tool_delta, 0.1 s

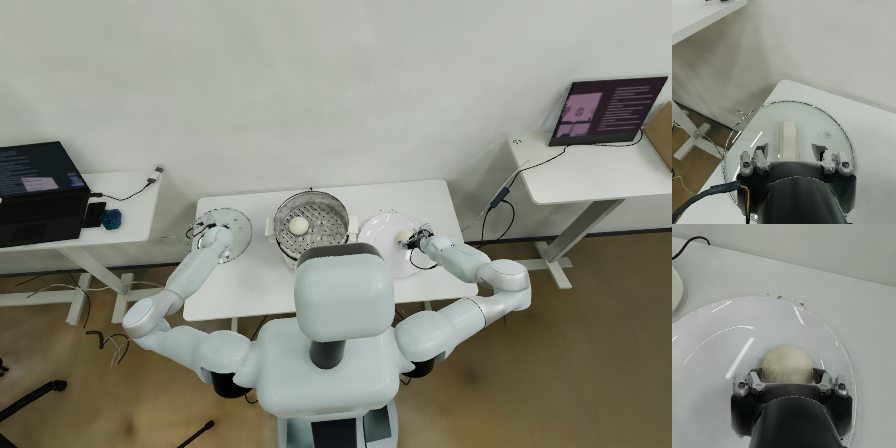R 285 1439 792, -28 76 58, 91 0 42, 73. L -524 1347 790, -33 74 58, 87 0 49, 66. Camera 1461, -1 86 52, 100 2 0

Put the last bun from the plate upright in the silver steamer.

R517492486500500500477 L500500500500500500499
